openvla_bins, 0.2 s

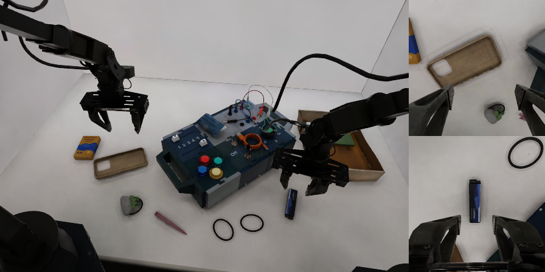R 221 126 598, -1 68 73, -94 -26 23, 44. L -209 -20 644, 1 68 74, 99 9 -9, 69. Camera 586, 0 -69 -72

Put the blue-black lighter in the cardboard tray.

128 128 128 128 128 128 163 86 124 142 129 123 123 255
